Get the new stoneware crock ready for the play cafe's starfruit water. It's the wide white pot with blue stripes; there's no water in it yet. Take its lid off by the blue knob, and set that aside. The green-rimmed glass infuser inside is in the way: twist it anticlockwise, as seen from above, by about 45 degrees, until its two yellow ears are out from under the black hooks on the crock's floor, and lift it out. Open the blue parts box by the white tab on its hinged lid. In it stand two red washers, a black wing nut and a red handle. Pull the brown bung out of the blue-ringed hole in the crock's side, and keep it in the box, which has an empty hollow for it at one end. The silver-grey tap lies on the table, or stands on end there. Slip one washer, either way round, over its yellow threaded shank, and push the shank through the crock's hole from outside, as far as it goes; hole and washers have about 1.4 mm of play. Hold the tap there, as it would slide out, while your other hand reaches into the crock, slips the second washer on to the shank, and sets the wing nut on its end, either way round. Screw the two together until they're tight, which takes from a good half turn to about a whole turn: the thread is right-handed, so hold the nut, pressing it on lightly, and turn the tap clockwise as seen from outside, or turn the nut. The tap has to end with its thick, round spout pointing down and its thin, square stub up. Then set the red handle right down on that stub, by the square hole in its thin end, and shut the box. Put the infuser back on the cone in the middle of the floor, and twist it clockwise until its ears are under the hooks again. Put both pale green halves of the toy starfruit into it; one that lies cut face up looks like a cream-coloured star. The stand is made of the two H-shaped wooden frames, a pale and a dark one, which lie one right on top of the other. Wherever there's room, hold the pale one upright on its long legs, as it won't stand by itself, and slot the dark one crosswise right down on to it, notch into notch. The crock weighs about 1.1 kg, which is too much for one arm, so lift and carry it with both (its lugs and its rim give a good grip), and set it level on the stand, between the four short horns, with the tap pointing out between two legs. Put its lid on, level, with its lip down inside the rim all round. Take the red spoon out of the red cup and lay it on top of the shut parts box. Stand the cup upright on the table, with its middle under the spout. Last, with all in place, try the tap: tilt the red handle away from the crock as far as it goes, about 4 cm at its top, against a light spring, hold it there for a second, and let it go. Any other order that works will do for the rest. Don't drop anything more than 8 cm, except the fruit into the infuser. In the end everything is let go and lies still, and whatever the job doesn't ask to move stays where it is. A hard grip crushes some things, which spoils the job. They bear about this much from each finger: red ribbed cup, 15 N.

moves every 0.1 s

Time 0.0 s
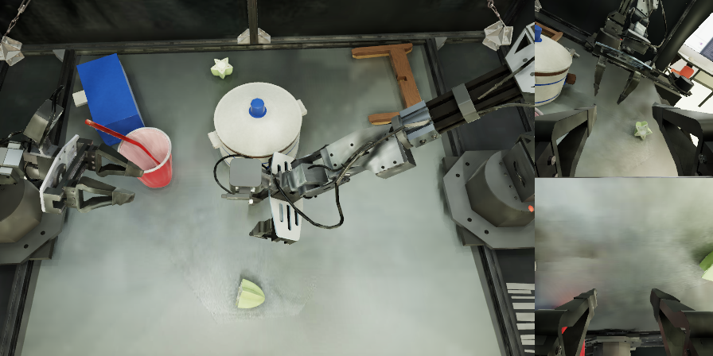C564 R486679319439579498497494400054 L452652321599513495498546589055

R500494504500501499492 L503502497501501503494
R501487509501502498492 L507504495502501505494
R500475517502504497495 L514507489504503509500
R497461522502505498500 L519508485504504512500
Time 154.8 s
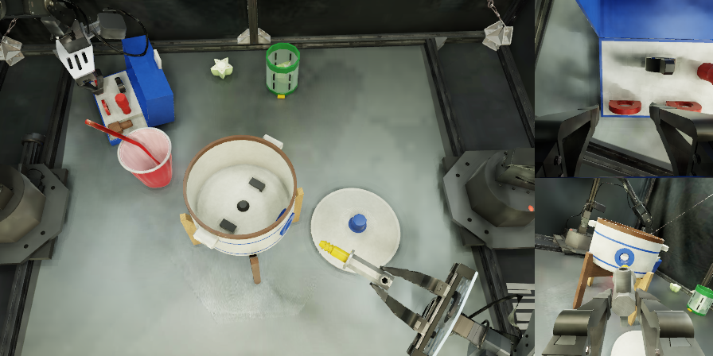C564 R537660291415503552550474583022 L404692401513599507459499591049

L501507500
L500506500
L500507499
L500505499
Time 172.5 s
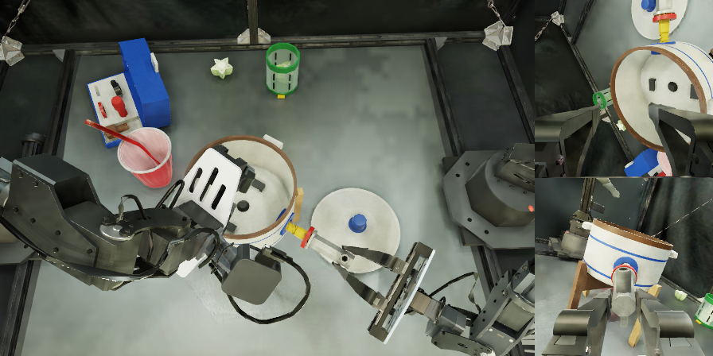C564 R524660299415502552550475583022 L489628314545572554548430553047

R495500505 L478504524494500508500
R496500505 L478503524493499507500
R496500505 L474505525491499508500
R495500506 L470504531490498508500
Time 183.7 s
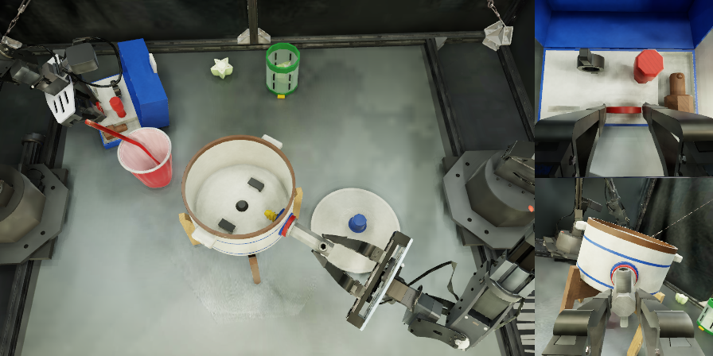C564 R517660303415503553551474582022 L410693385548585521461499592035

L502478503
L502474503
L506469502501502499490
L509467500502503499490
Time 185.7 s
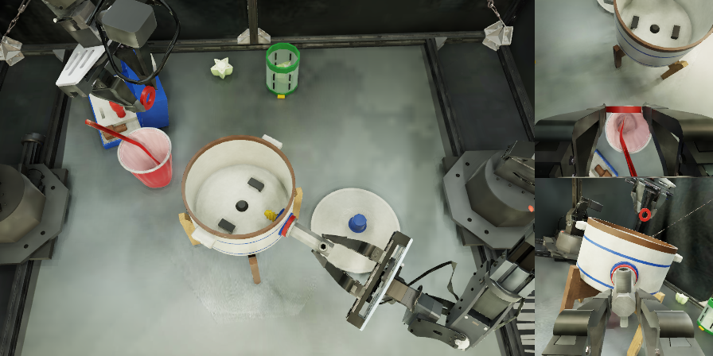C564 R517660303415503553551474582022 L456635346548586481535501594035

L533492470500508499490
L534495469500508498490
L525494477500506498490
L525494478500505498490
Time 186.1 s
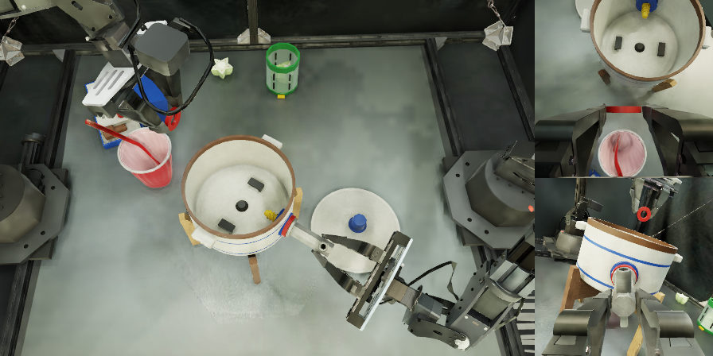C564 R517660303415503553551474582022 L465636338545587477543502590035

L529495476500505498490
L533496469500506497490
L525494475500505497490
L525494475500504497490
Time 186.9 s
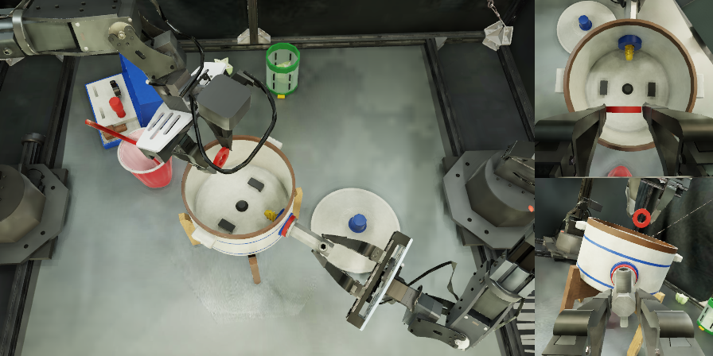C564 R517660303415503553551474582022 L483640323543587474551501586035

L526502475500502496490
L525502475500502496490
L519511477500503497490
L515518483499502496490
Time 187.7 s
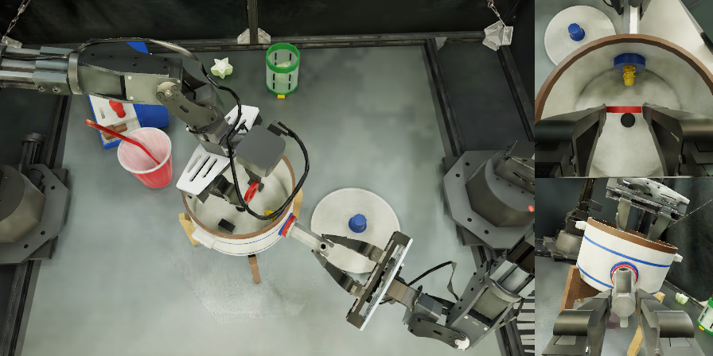C564 R517660303415503553551474582022 L493655317543586474553499585035

L503510491
L502503492
L503501492
L503500491
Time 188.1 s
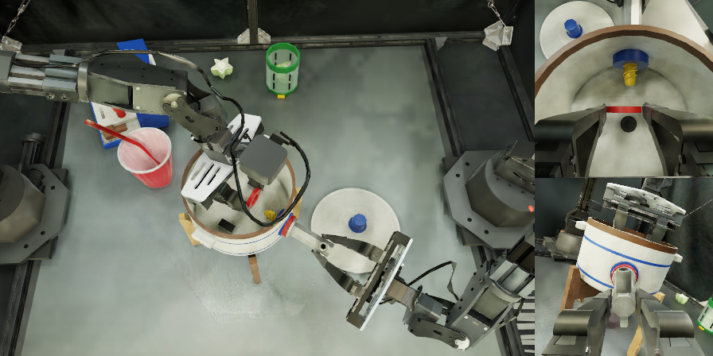C564 R517660303415503553551474582022 L493659316543586474553499585035

L504501491
L504500491499501497490
L503499491
L503498491
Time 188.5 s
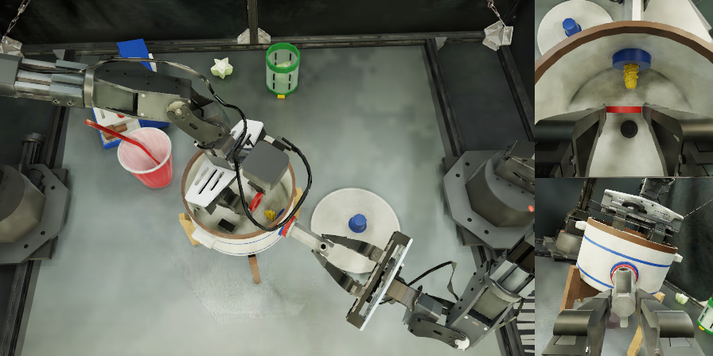C564 R517660303415503553551474582022 L494662316544586474552499585035

L504497491
L503496491
L502494492
L501492493
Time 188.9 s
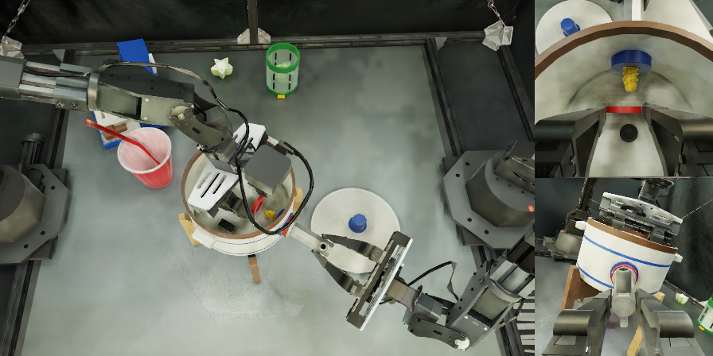C564 R517660303415503553551474582022 L495663315544586474552499585035

L501492493
L501492494
L501492494
L501493497
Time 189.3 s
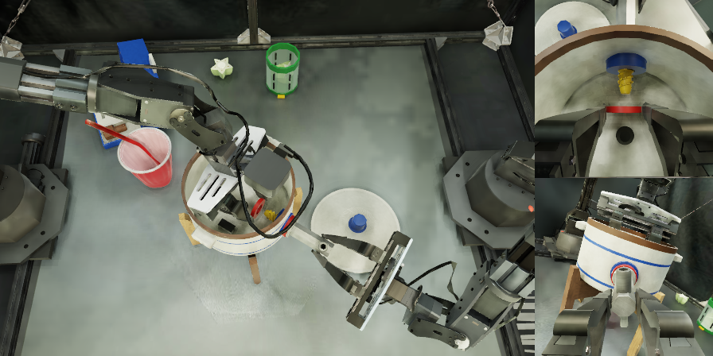C564 R517660303415503553551474582022 L495663314544586473553499585035

L501493499
L501494500
L501495500
L501497500
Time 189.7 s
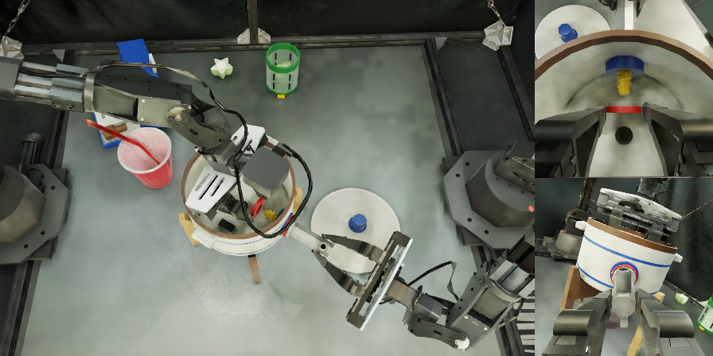C564 R517660303415503553551474582022 L495661313545585473553499585035

L501498500
L501498500
hold
L502500499
L503500497
L504501497500501501490
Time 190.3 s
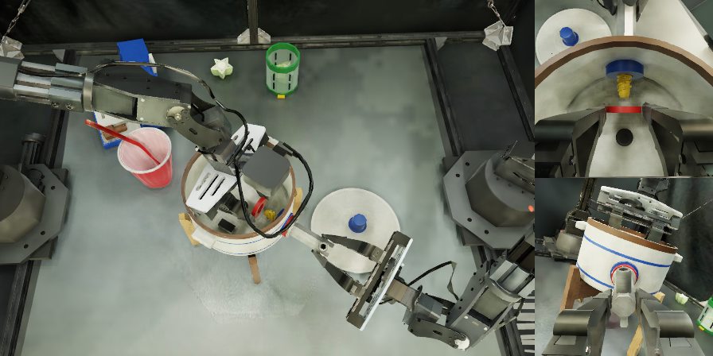C564 R517660303415503553551474582022 L496660313546585473554498584035

L504503496
L503506497
L503507497
L503507498
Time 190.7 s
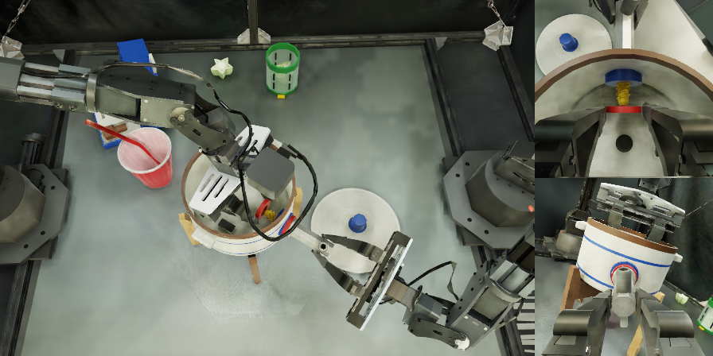C564 R517660303415503553551474582022 L497660312546584472555498584035

L503506497
L503505497
L504505496
L504504495
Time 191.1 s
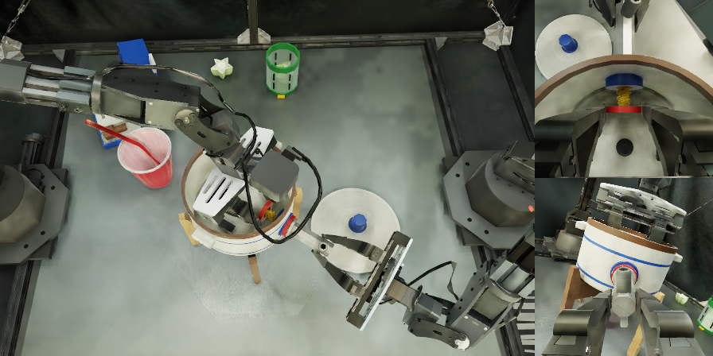C564 R517660303415503553551474582022 L498660311545585473555498584035

L505502495
L505502495
L505501494
L505500495
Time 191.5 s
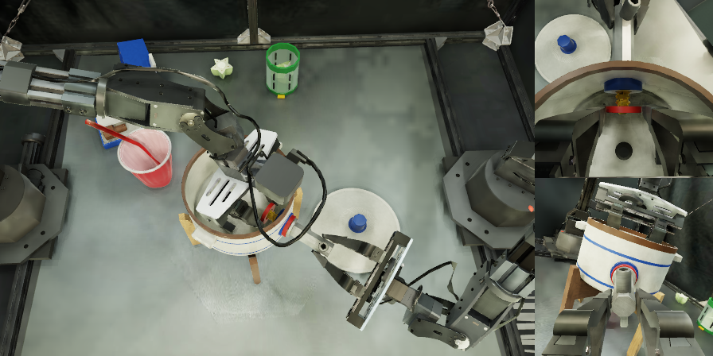C564 R517660303415503553551474582022 L499660311544586473555498584035

L506501494
L506501495
L507502494
L506502495
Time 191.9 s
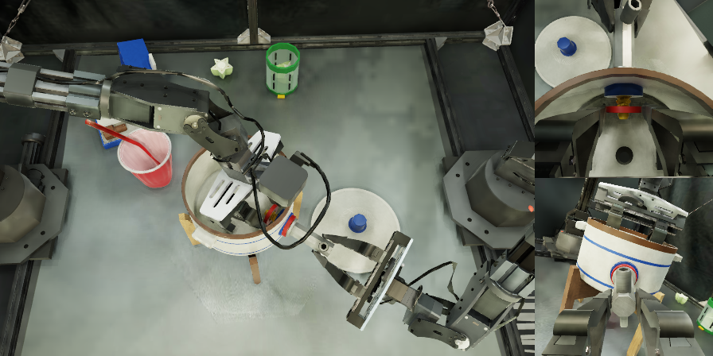C564 R517660303415503553551474582022 L500661310544586473555498584035

L505503497
L504503498
L503503498
L502503498
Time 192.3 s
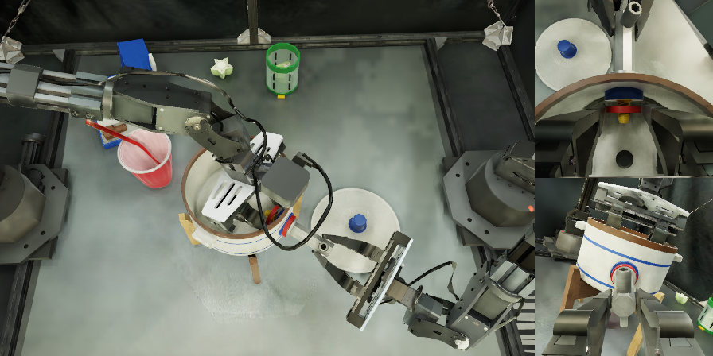C564 R517660303415503553551474582022 L501661310545585473555498584035

L502503499
L502503499
L502503499
L500503499
L500502499
hold
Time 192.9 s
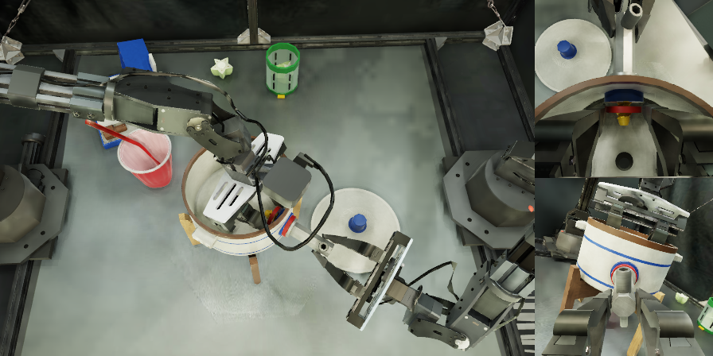C564 R517660303415503553551474582022 L501661309545585473554498584035

L500502499
hold
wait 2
L500500499500500500514
L500500499500500500511
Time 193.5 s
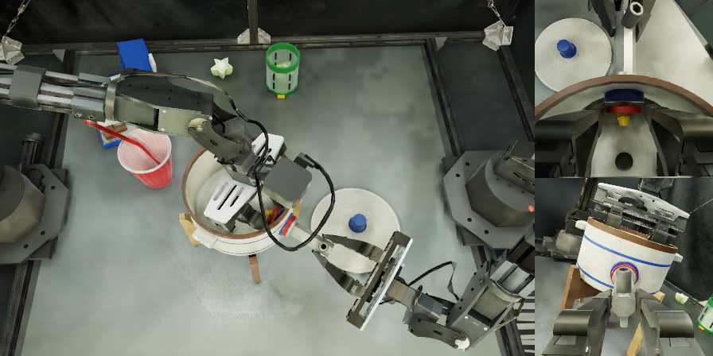C564 R517660303415503553551474582022 L501661309545585473554499584040

L500500500500500500509
hold
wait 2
L500497501
L500494501
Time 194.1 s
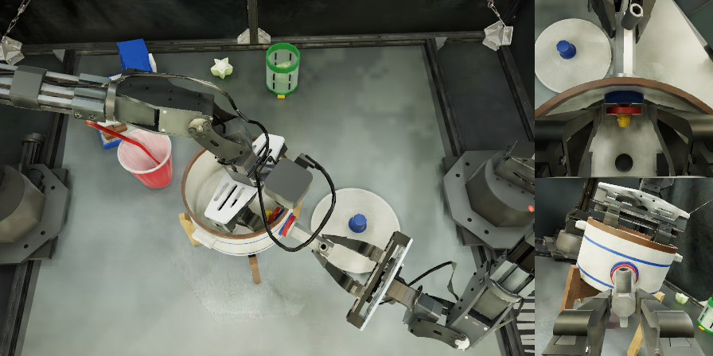C564 R517660303415503553551474582022 L501661309544585473554499584045

L498486501
L498478502
L495467504
L493457506
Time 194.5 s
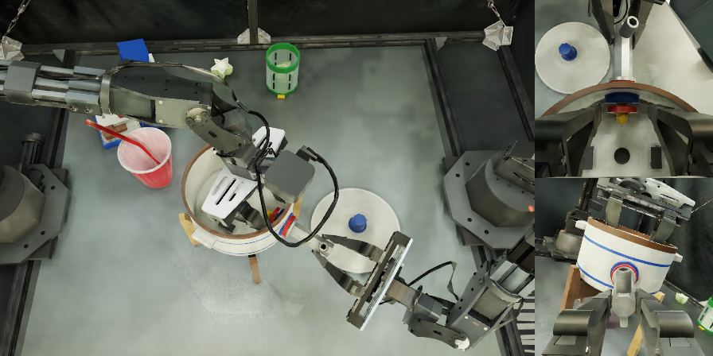C564 R517660303415503553551474582022 L501654309543586472554500584045

L492453508
L492455509
L489464514501498498500
L486472519501497499500
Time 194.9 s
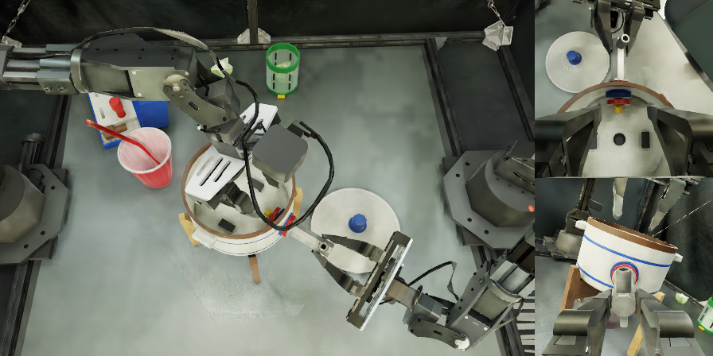C564 R517660303415503553551474582022 L498642309544585472555499584045

L480481529501495499479
L475490537501494501479
L477496534501494501488
L475500534502495502500
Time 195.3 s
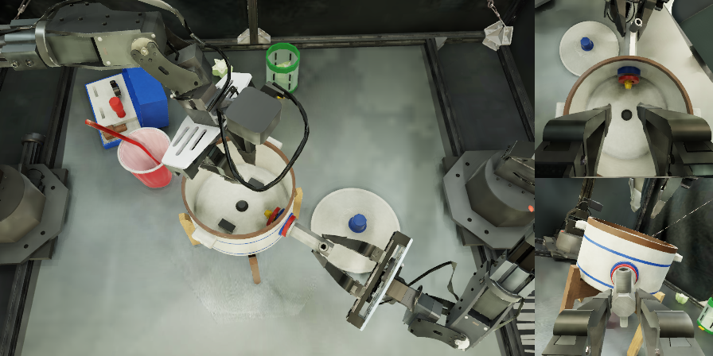C564 R517660303415503553551474582022 L491637318545585475550499587024

L472501534502495502500
L469502538502494502500
L478502528502495502500
L478503528501495502500
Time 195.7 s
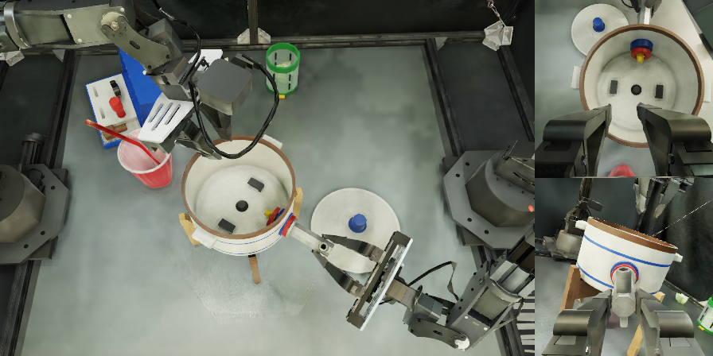C564 R517660303415503553551474582022 L483636327546586478545498589024

L474504531501494502500
L470503538501493502500
L478504529501495503500
L478505527501494503500
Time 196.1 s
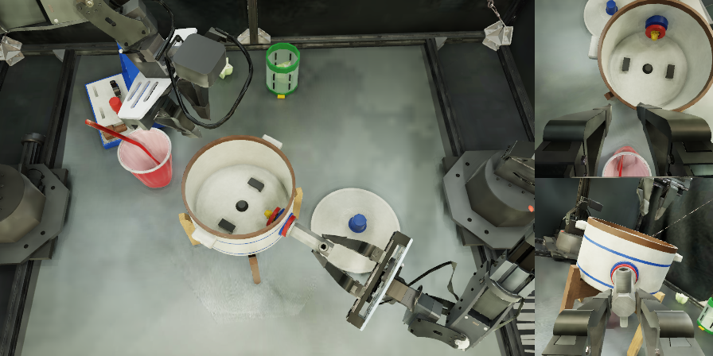C564 R517660303415503553551474582022 L475636336546587482539498592024

L474506529501493503500
L470505536502491503500
L478505528501493503500
L477505527501493503500
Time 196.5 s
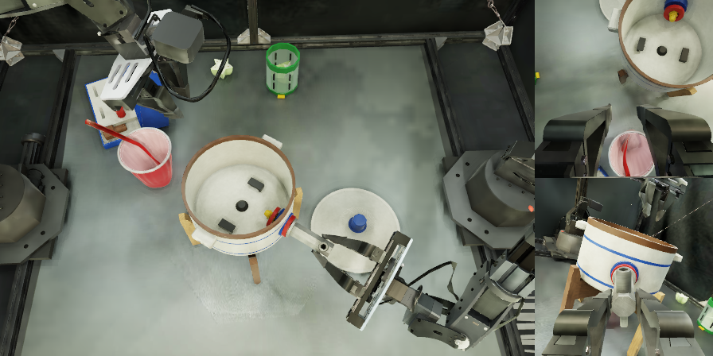C564 R517660303415503553551474582022 L467636345546588487531498595024

L473506529501492504500
L469506536501490504500
L478507527500493503500
L477507526500493503500
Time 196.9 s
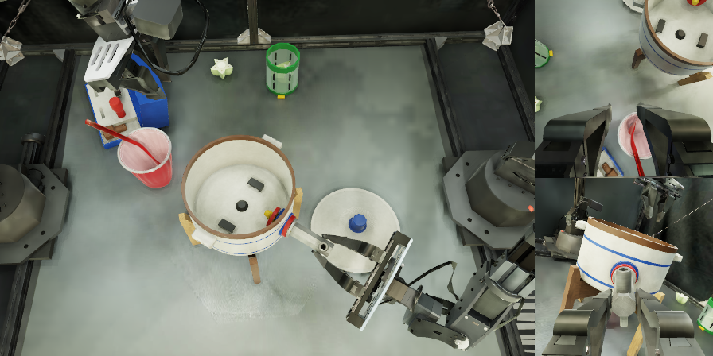C564 R517660303415503553551474582022 L460636353546588492522498597024

L473507528500491503500
L468507534500488504500
L477507524500492504500
L477508524500492504500
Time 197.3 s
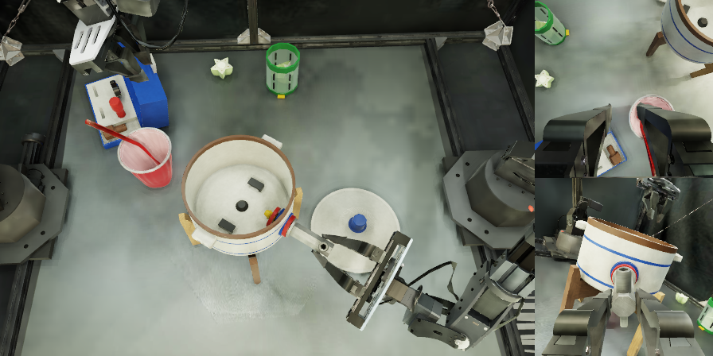C564 R517660303415503553551474582022 L452635362545589497512497599024

L473509527499491504500
L467509534499488504500
L467514535499487504500
L468519532499487503500
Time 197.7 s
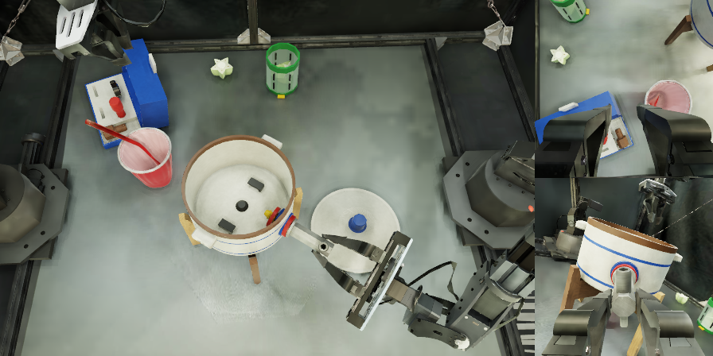C564 R517660303415503553551474582022 L442637372544590503499498600024

L472521528499489503500
L475527526499489503500
L477533524499490503500
L478536522498491503500
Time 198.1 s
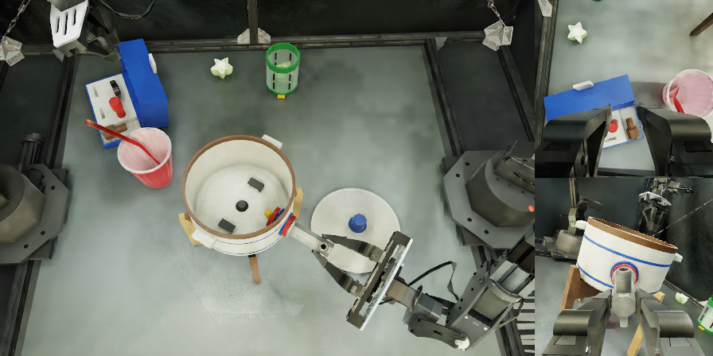C564 R517660303415503553551474582022 L435644380542590508487497599024

L479539521498491502500
L479542520498491503500
L478543520498491503500
L484531513497494502500
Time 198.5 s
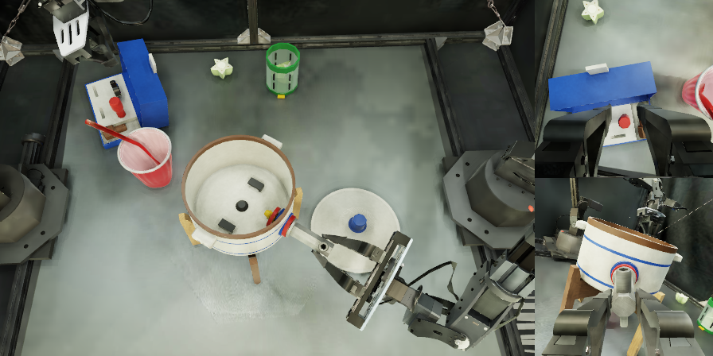C564 R517660303415503553551474582022 L429655387540591512477497597024

L484531512497494502500
L482536514497494503500
L479542517498492503500
L483532511498494503500
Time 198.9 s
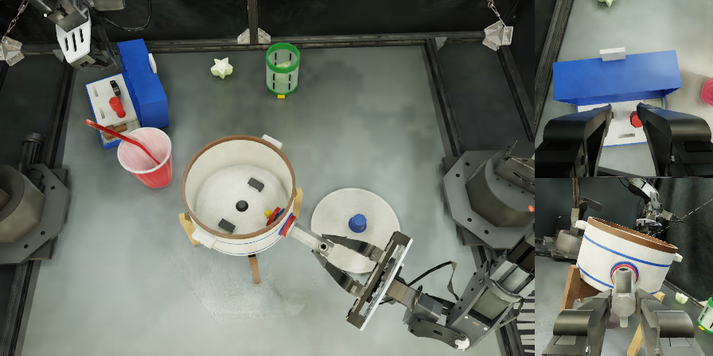C564 R517660303415503553551474582022 L425664392539591514471497596024

L484528509498495503500
L485527507497496503500
L484527508497495502500
L485525506497496502500
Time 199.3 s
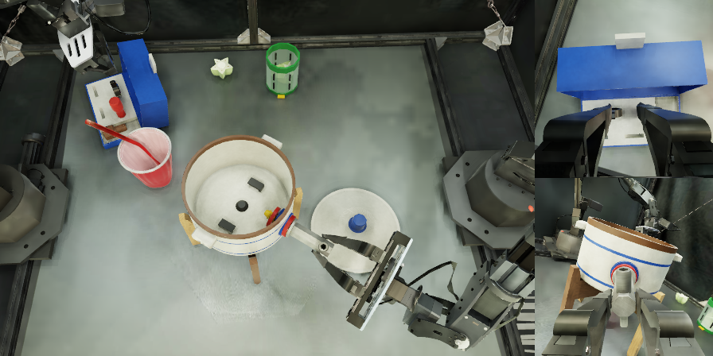C564 R517660303415503553551474582022 L422671395537592515466498594024

L486522505498497502500
L489517502498497502500
L489516500498498502500
L490515500497498502500
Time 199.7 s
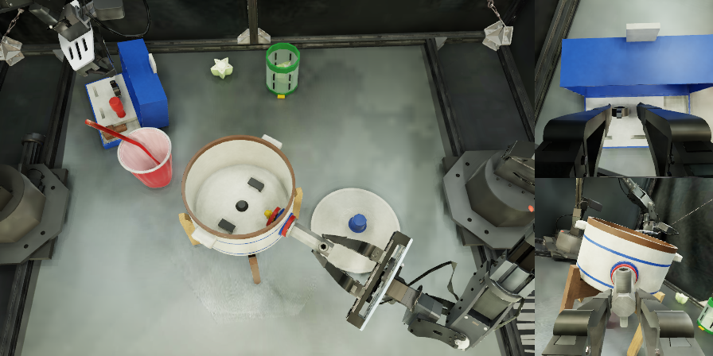C564 R517660303415503553551474582022 L421674397536592517464497593024

L489516500497498502500
L489516500497498502500
L489515500498498502500
L490514500498498502500
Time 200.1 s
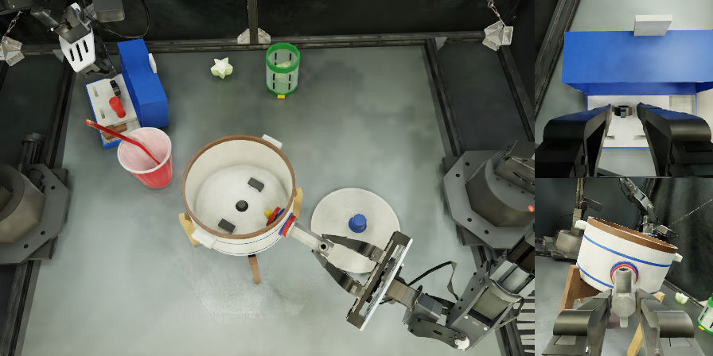C564 R517660303415503553551474582022 L419677398535592517463497593024

L491511499498498502500
L492510497498499502500
L492509496497499502500
L492508496497499502500
L492508497497499502500
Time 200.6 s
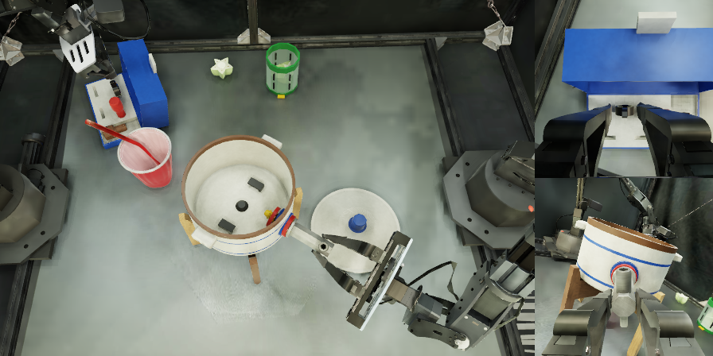C564 R517660303415503553551474582022 L419678398535592517462497593024

L492508497
L494506497
L496504498
L498502499
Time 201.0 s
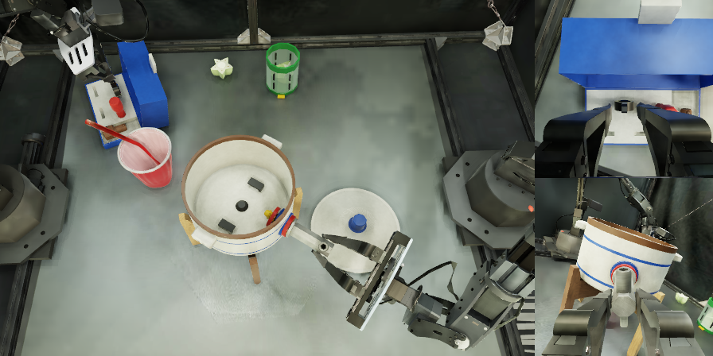C564 R517660303415503553551474582022 L417679398534593515462499592024

hold
hold
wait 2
L500503500
L501505500
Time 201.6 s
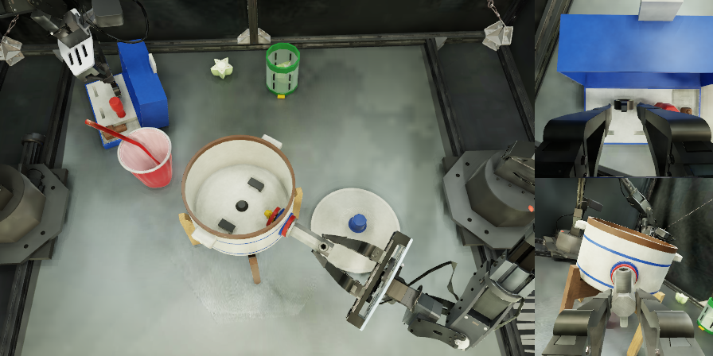C564 R517660303415503553551474582022 L417680397533593515461499592024

L501510500
L501512501
L501510501
L501508501
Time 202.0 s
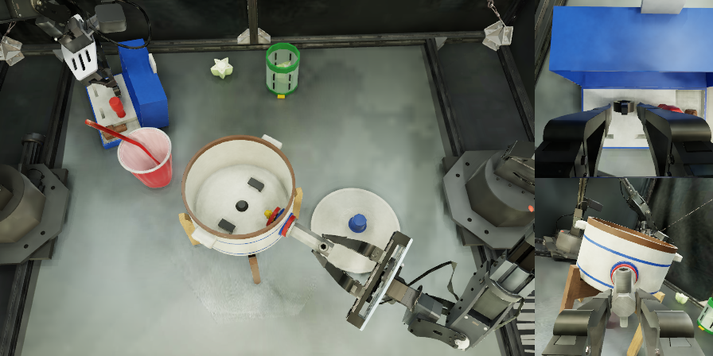C564 R517660303415503553551474582022 L417684397533593515461499592024

L501508500
L501508500
L501507501
L501506500
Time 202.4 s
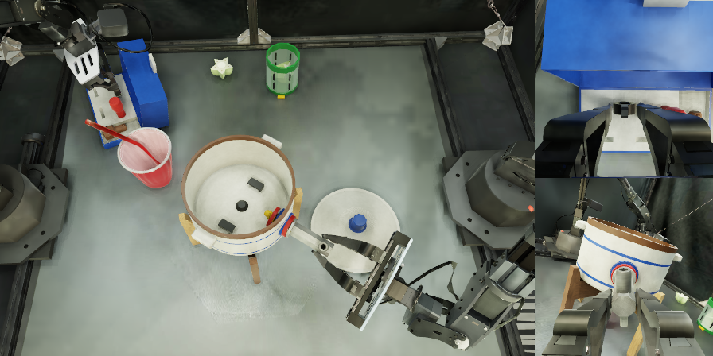C564 R517660303415503553551474582022 L417686397533593515461499592024

L501506500
L501504500
hold
hold
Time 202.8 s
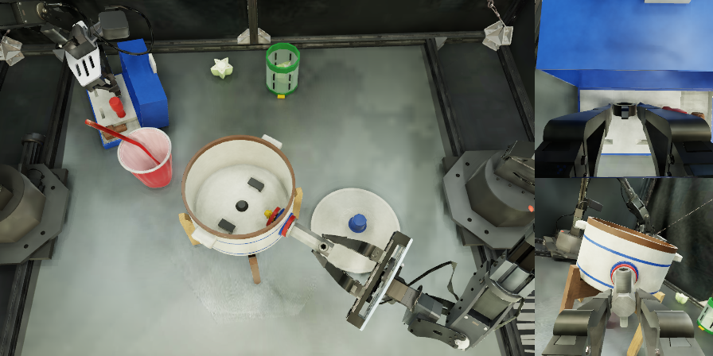C564 R517660303415503553551474582022 L417687398533593515461499592024

hold
L500499500501500500476
L500500500500501500476
L500500500500501500489
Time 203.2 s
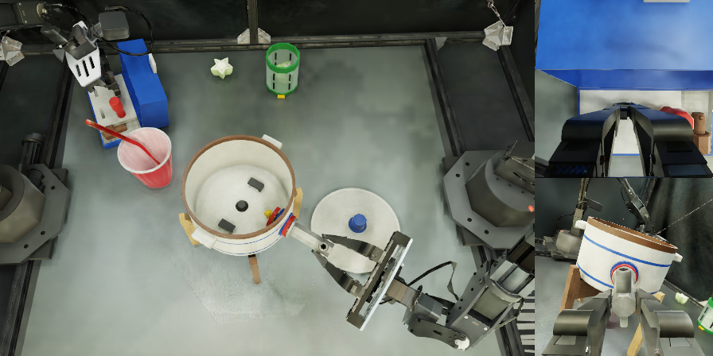C564 R517660303415503553551474582022 L417688397533593515462499592007

L500499500500500500494
L500500500500500500494
L500500500500500500494
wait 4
L500498500
L500497500
L500494500
L501491501
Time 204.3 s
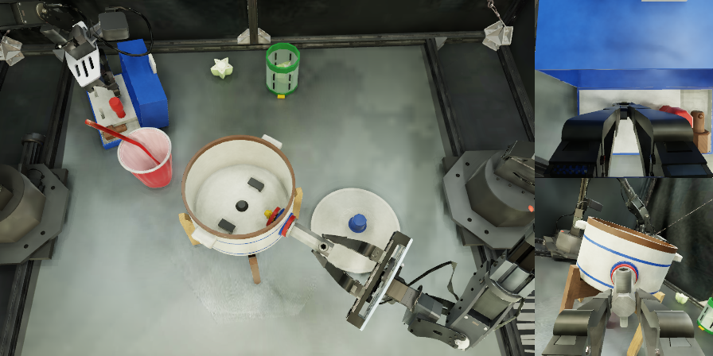C564 R517660303415503553551474582022 L417687397533593514462499593006

L501487502
L502483503
L501478502
L502475502
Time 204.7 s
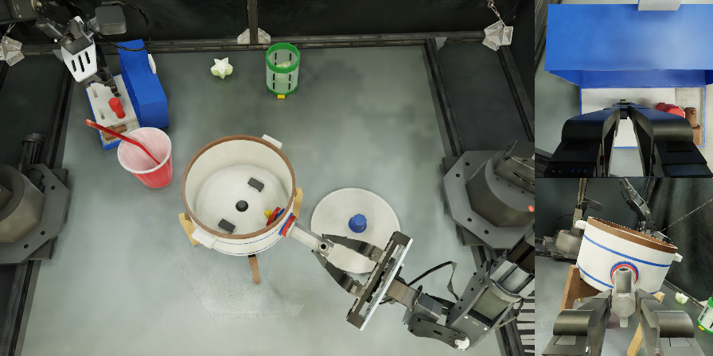C564 R517660303415503553551474582022 L417683396533594513462500593006

L504470501
L505468498502501499494
L511463488502505498494
L516459479502508498494
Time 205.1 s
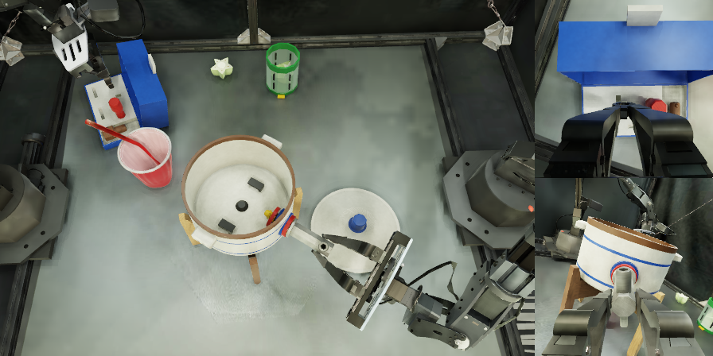C564 R517660303415503553551474582022 L418673393534593513464500593006

L521453469502511497494
L523449463502513497494
L523448460501515498494
L523448458501516498494
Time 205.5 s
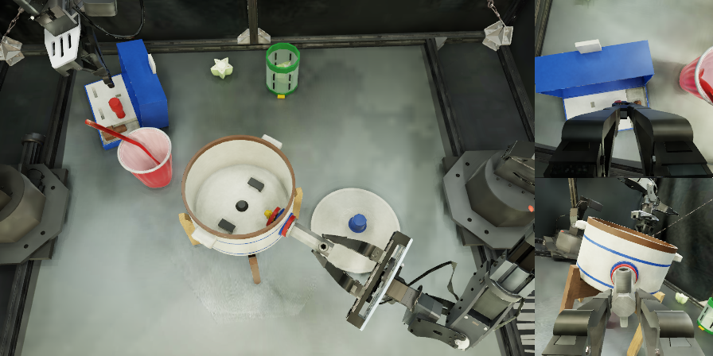C564 R517660303415503553551474582022 L425657381537592508479500598006

L523449458501517498494
L523448458501517498494
L522448457501518499494
L521449457501519500494
